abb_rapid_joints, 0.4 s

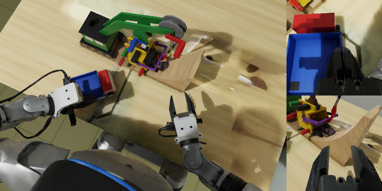R joints -32 -54 87 -21 36 -16 -42, 261 -41 105, 81 55 -20, 58 -79 18, 34. L joints 54 92 -7 -22 -48 -23 -12, 160 181 68, 56 -58 -59, -72 -69 0, 3. Camera 107 -5 712, 19 9 -98, 43 -90 0
T_ROB_R: MoveAbsJ [-32.3,-54.4,86.8,-21.2,36.0,-16.1,-42.5], vmax, fine, tool0;
T_ROB_R: g_MoveTo 33.9;
T_ROB_L: MoveAbsJ [54.3,92.0,-7.0,-22.1,-47.7,-23.0,-12.3], vmax, fine, tool0;
T_ROB_L: g_MoveTo 2.9;

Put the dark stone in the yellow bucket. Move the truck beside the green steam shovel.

T_ROB_R: MoveAbsJ [-27.1,-68.0,86.1,-7.9,43.5,-49.0,-16.4], vmax, fine, tool0;
T_ROB_R: g_MoveTo 33.7;
T_ROB_L: MoveAbsJ [25.3,84.1,-21.5,-33.8,-40.7,0.6,-16.7], vmax, fine, tool0;
T_ROB_L: g_MoveTo 0.0;
